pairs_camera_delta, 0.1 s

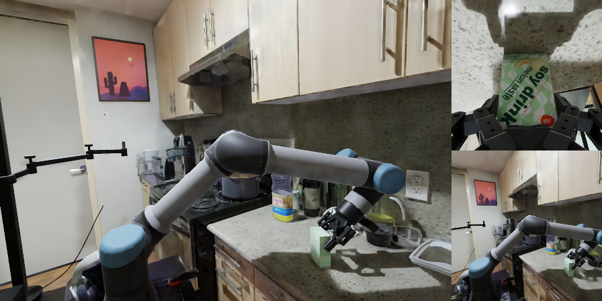R 322 304 741, -67 74 3, 6 10 -99, 70. Camera 476, -6 -99 -11

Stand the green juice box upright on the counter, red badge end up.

position x=+0 y=+0 z=+0 rotation rx=+0.0 ry=+0.1 rz=+0.1 grip=+15
